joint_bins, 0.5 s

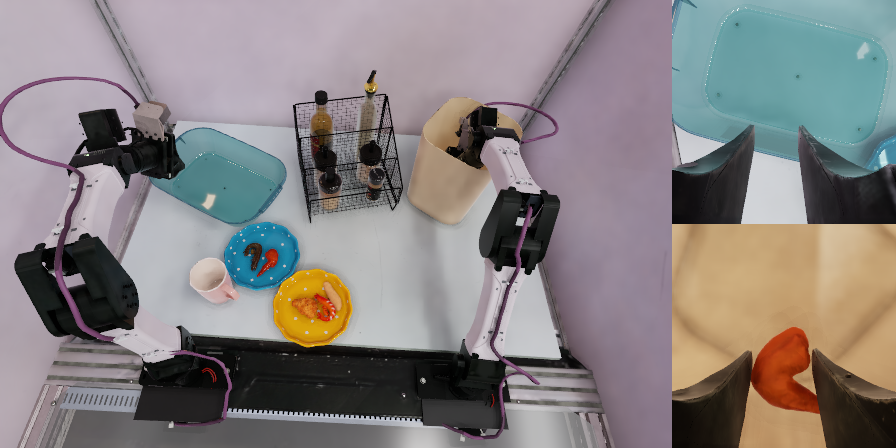R joints -4 131 116 -54 -4 0, 500 -327 75, 38 5 -93, -6 -100 -7, 42. L joints 19 93 78 -28 25 21, 431 386 206, 78 -20 -59, -24 -97 1, 30. Camera -114 -8 864, 51 0 -86, 4 -100 2

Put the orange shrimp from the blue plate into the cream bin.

128 129 129 127 128 128 0 128 128 128 128 128 128 88
